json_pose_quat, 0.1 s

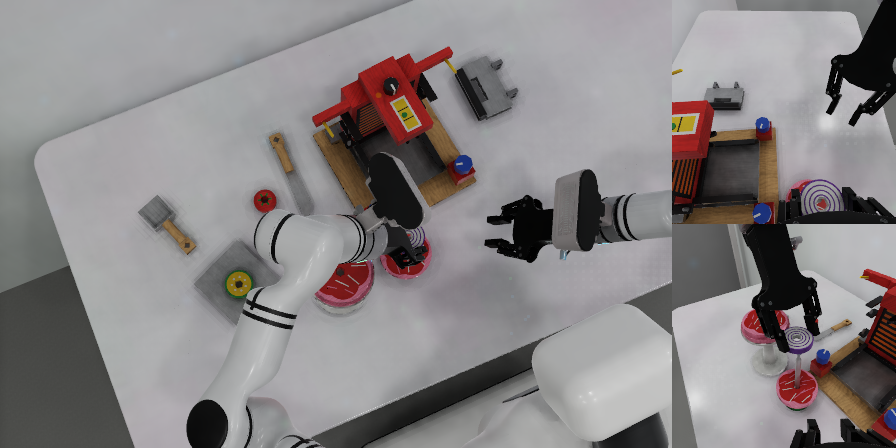R 283 -71 162, 38 55 -75, 82 -57 0, 27. L 330 43 178, 0 -50 -87, -100 -1 1, 47. Camera 124 261 1420, 21 -10 -97, -44 -90 0
{"right": {"position": [0.283, -0.071, 0.162], "rotation": [0.166, -0.827, -0.435, -0.315], "gripper": 0.027}, "left": {"position": [0.330, 0.043, 0.178], "rotation": [0.184, 0.688, -0.678, 0.179], "gripper": 0.047}}

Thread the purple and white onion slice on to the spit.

{"right": {"position": [0.283, -0.071, 0.161], "rotation": [0.165, -0.827, -0.435, -0.315], "gripper": 0.028}, "left": {"position": [0.330, 0.036, 0.175], "rotation": [0.182, 0.686, -0.681, 0.178], "gripper": 0.037}}
